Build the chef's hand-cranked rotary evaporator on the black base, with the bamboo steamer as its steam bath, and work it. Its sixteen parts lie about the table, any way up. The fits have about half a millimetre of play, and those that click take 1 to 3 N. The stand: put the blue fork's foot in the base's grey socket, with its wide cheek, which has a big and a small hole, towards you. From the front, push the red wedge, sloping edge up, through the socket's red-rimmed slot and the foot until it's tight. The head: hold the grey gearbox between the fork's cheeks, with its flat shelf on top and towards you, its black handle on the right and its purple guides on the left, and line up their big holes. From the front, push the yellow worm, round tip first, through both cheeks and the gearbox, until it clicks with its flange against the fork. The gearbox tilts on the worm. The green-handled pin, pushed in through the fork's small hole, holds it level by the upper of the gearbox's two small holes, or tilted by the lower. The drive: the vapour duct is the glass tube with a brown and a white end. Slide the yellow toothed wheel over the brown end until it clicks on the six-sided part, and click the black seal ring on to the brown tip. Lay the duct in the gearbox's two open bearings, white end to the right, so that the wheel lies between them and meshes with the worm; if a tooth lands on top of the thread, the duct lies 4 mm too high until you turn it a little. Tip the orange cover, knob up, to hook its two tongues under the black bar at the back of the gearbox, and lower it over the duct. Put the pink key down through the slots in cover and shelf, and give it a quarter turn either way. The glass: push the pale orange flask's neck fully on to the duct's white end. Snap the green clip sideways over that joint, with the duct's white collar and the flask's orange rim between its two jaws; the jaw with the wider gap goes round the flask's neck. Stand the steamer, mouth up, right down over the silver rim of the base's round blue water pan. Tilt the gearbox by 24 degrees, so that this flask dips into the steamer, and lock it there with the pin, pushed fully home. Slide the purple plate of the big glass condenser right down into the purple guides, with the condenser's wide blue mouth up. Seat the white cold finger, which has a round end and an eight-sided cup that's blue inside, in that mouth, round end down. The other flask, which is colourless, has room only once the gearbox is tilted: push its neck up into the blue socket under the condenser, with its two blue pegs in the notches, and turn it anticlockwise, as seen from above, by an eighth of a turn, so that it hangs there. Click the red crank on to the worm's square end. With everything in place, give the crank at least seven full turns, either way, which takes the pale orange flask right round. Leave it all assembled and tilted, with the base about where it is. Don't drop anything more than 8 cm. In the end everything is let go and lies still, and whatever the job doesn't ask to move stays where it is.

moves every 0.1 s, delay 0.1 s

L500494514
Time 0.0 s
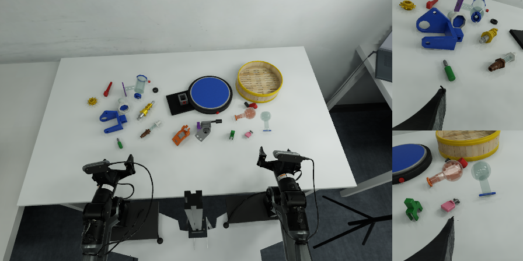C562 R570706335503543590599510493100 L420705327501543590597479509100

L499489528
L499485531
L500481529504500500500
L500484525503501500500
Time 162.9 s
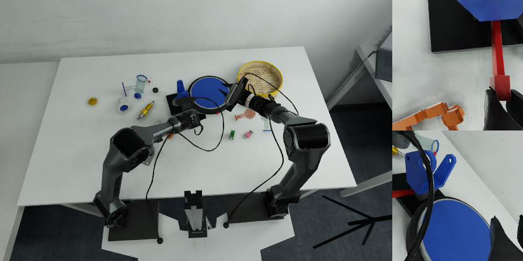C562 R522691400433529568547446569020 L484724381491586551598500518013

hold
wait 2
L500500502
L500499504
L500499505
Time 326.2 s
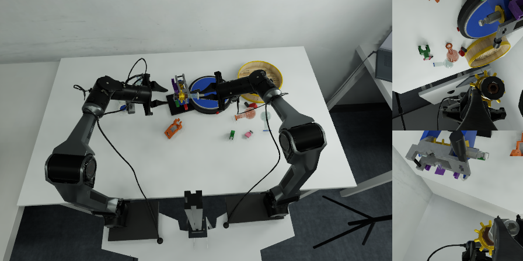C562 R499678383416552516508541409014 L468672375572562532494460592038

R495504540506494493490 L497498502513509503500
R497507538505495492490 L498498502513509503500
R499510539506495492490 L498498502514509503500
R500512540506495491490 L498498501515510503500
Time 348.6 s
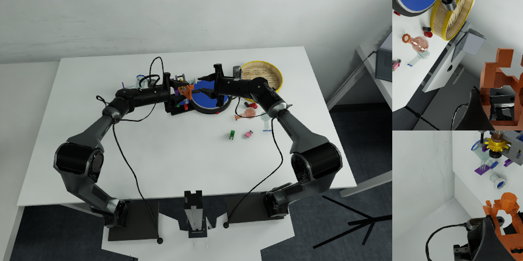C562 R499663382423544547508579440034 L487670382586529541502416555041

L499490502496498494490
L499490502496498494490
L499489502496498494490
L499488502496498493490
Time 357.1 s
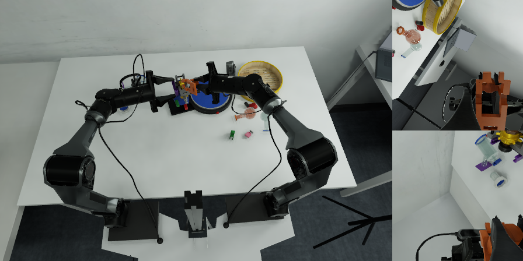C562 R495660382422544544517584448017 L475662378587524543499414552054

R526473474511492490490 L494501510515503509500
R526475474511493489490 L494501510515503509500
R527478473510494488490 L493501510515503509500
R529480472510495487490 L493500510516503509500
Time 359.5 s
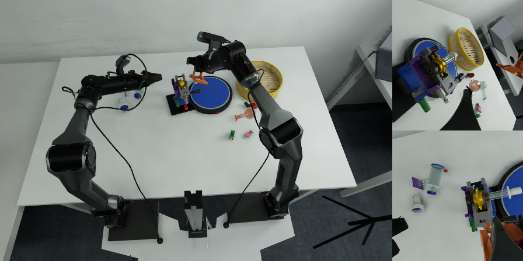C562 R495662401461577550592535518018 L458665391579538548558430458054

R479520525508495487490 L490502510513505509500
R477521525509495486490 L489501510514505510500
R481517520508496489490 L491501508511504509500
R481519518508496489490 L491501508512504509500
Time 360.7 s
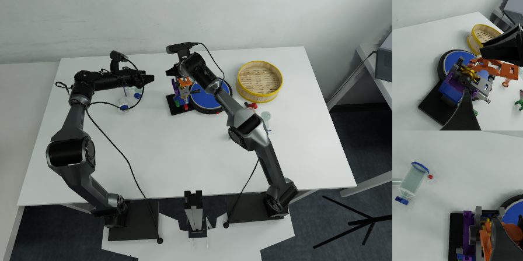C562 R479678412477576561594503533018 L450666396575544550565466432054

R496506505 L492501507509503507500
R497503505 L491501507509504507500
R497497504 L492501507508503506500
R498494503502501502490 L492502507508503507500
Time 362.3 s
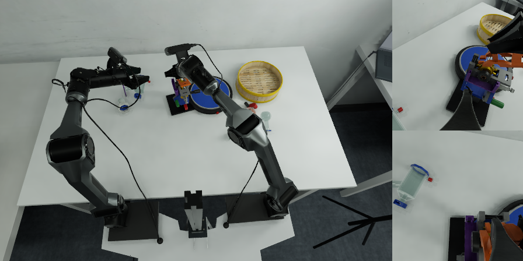C562 R478680413476574562594502533018 L446668398572547551562487423054

R501506501498500499490
R502511503497500499490
R502510503497501499490
R502509501
R501508500
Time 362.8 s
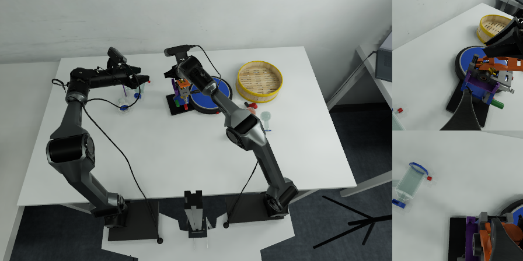C562 R478683414477575562595502532018 L446667398572547551562487423054

R501506500
R501507501
R501505502
R501505503
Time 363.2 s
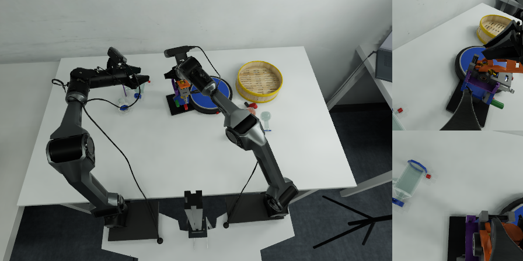C562 R478684414477576561594502533018 L446667398572547551563487423054

R502505504
R504504504
R505504504
R506504503
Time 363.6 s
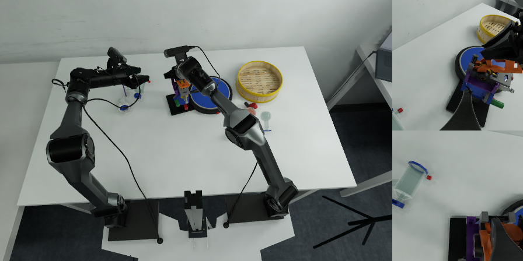C562 R477684414477576561595502533018 L446667398572547551563487423054

R505505502
R504505502
R503505502499502499490
R502505503498503499490
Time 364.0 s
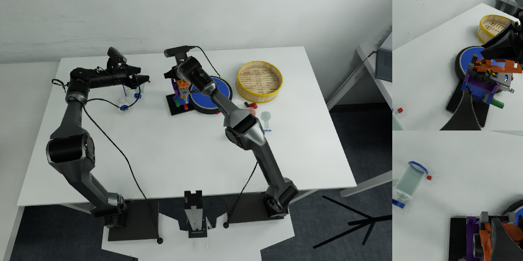C562 R477684414477576561595503532018 L446667398572547551563487423054

R502505503498503499490
R503505502
R503505502
R503505502
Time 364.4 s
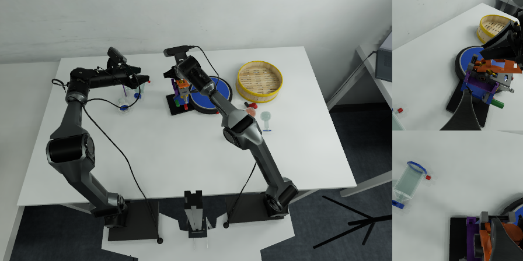C562 R477684415478576561595502531018 L446667398572547551563487423054

R503505502
R503505502
R502504502
R502504502
R502504502
R502504502
R502504502
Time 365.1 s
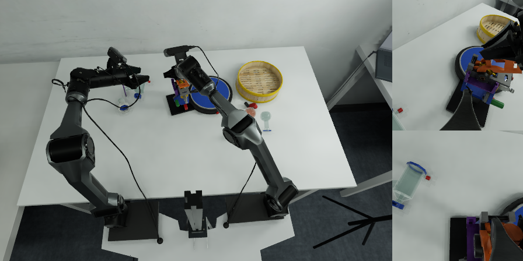C562 R477684415479576561595503530018 L446667398572547551563487423054

R502503502
R502503501
R502503501
R501503501
R501503501
R501503501
R501502501
R501502501
R501502501
R501502501
R501502501
R501502501
R501502501
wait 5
R500495497500498499490
R498490493499496497490
R498490493500496497490
R499491494500497498490
R498492494
R498492494
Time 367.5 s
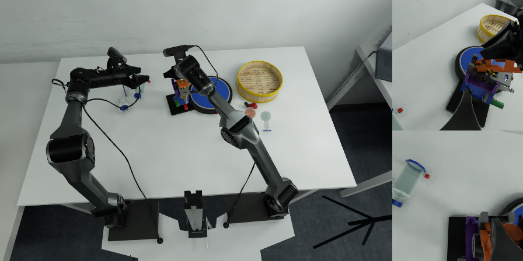C562 R477684415479577560595501532018 L446667398572547551563487423054

R498492494
R498492494
R498492494
R498493495
R498493495
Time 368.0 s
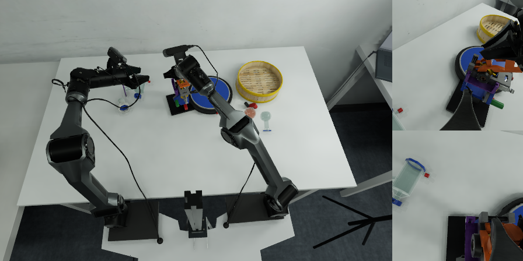C562 R477684414480577560594499533018 L446667398572547551563487423054

R498494495
R498494496
R498495497
R497495498
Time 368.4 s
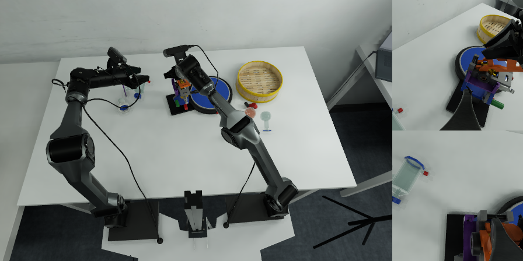C562 R478684414480578560594499533018 L446667398572547551563487423054

R497494499
R498494499
R498495500
R498496500
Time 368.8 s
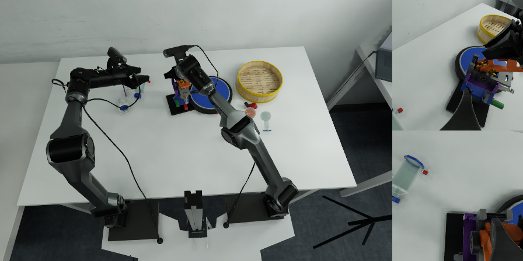C562 R478684414480578559594499533018 L446667398572547551563487423054

R499496500
R499497500
R499498500
hold
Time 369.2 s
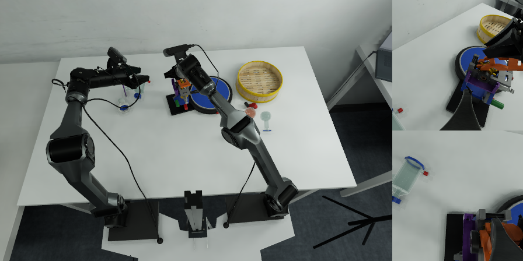C562 R478682414480577560594499533018 L446667398572547551563487423054

hold
hold
hold
hold
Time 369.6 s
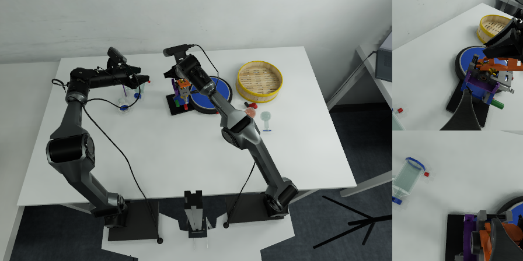C562 R478683414480577560594499533018 L446667398572547551563487423054

hold
R500499499500500502490
R499498498501499504490
R499501500501499504490
R499505502501500503490
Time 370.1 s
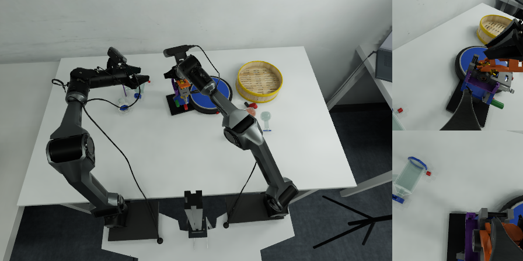C562 R477683413477577560594502534018 L446667398572547551563487423054

R500506503
R501506504
R501505504
R502505504
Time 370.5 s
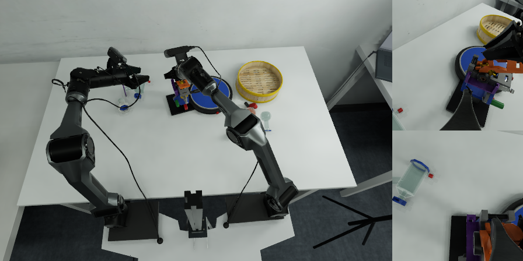C562 R477683414476576561594503534018 L446667398572547551563487423054

R502505504
R502505505
R502505505
R503505505
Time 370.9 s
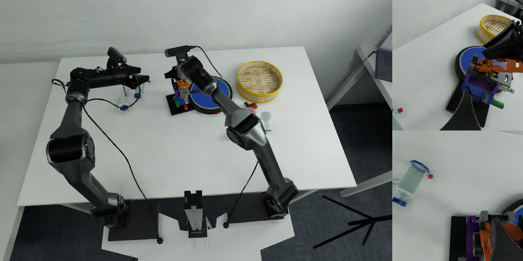C562 R478683414476576560594504533018 L446667398572547551563487423054

R502506503
R501507502
R500507503499502499490
R500507503499503499490
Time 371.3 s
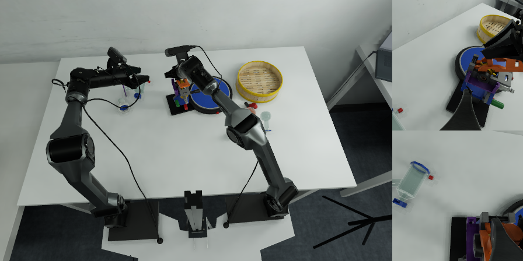C562 R477683414475576561594504533018 L446667398572547551563487423054

R500507503499502498490
R501507503
R502507503
R502507503
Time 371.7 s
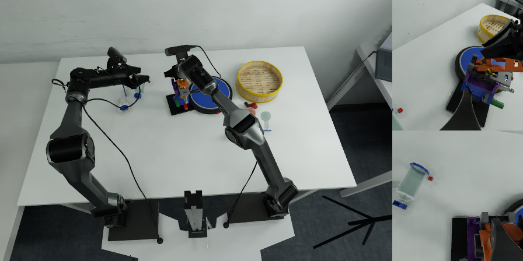C562 R477683415476576560595505531018 L446667398572547551563487423054

R502507503
R502506503
R501504502
R501504501
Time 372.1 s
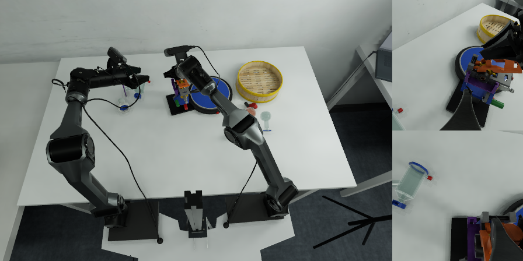C562 R477684415477576561595504531018 L446667398572547551563487423054

R501504501
R501504501
R501504501
R501503501
R501503501
R501503501
R501503501
R501503501
R501502501
R501502501
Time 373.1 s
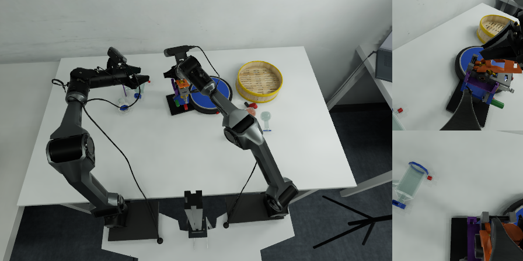C562 R477684415477576561595503532018 L446667398572547551563487423054

R501502501
R501502501
R501502501
R501502501
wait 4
R500496497500499499490
R499490493500497497490
R499491493500497498490
R499492493
R499492494
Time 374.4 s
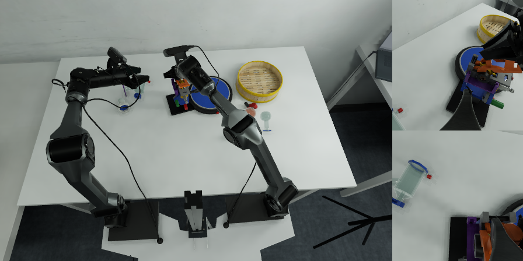C562 R477684415477576560594502533018 L446667398572547551563487423054

R499492494
R499492494
R499492494
R499493494
R499493495
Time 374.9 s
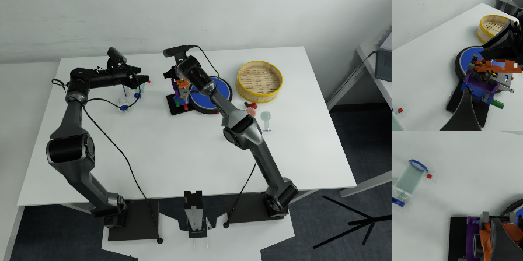C562 R477684414477577560594501533018 L446667398572547551563487423054

R499494495
R499494496
R499495496
R498495497
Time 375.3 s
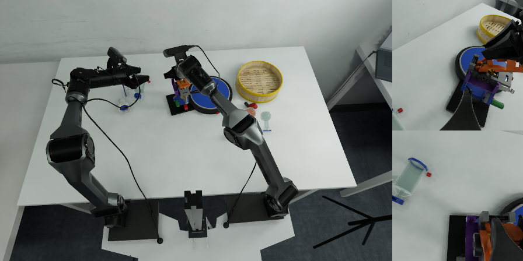C562 R477683414478577560594501534018 L446667398572547551563487423054

R498496498
R499496499
R499496500
R499497501
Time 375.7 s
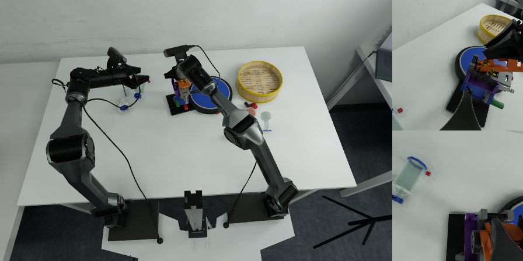C562 R478683413478577560594501534018 L446667398572547551563487423054

R498497501
R499497501
R499499501
hold
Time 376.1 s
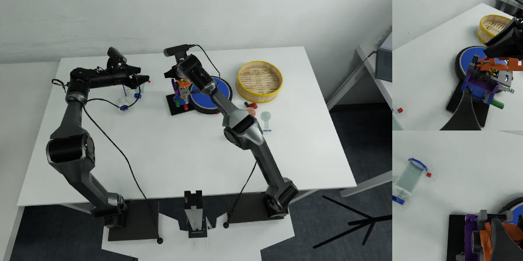C562 R478682413478577560594501534018 L446667398572547551563487423054

hold
R501500501501500501490
R504500502501501503490
R503502503501501503490
R500504503
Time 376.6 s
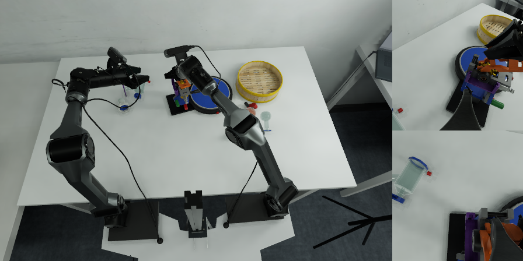C562 R478683413477577560594502534018 L446667398572547551563487423054

R500505504
R501505505
R501505504
R502505505
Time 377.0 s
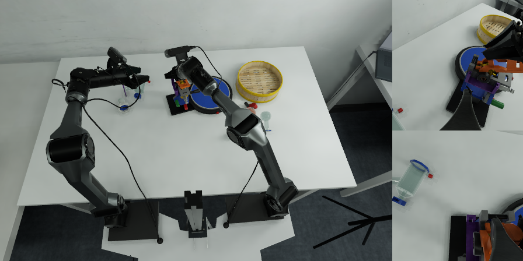C562 R478683414476576561594503534018 L446667398572547551563487423054

R502505505
R502505506
R503505506
R503505505
R502505504
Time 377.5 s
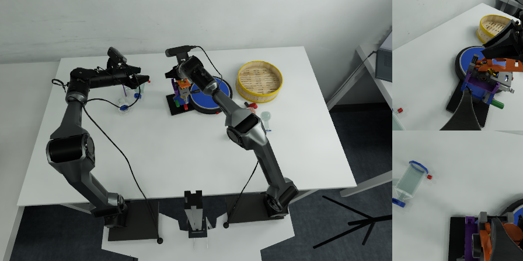C562 R478684414476576561594504533018 L446667398572547551563487423054

R500505503
R499505503500501499490
R499505504500503499490
R499506503
R501505503
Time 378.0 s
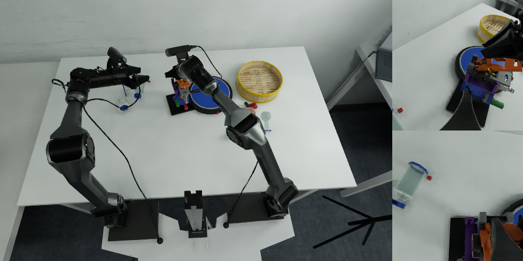C562 R478684415476576561595504532018 L446667398572547551563487423054

R501505504
R501505504
R501505503
R501505503
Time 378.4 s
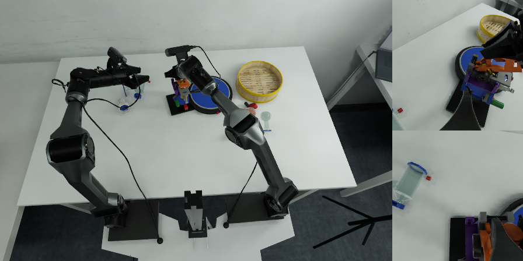C562 R478684415477576561595504531018 L446667398572547551563487423054

R500503502
R500503502
R500503502
R501503502
R500503502
R500502502
R500502502
R501502501
